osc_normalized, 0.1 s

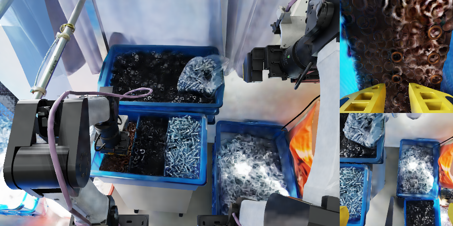R 272 -219 324, 48 -2 -87, 0 -100 2, 94. L 232 179 2, -1 0 -100, -6 -100 0, 24. Camera -87 9 710, 55 0 -83, 0 -100 0

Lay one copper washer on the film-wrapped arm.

[0.000, 0.000, 0.000, 0.000, 0.000, 0.000, -1.00, -0.002, 0.000, -0.012, 0.000, 0.000, 0.000, 0.52]
